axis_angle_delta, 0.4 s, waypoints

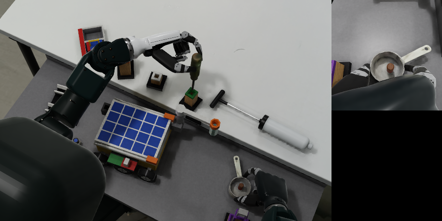R 445 -214 -38, -9 68 -73, 99 14 1, 55, tips -23 88 170, -28 164 191, -35 84 132, -58 91 125, -76 101 110. L 591 7 210, 0 -100 -8, 100 0 2, 23, tips 35 83 176, 43 145 193, 45 88 133, 67 94 123, 84 103 107. Camera 14 -225 1214, 38 21 -90, 49 -87 0

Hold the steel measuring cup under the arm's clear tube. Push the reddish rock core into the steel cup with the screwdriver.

right position: 0.0 0.0 0.0; gripper: 7.9; thumb: 0.0 -0.4 0.1; index: 0.4 1.1 -0.4
left position: 0.0 0.2 -0.9; rotation: -1.00 0.01 0.05 0.5; gripper: 0.0; thumb: 0.0 -0.1 0.0; index: 0.0 0.0 0.0
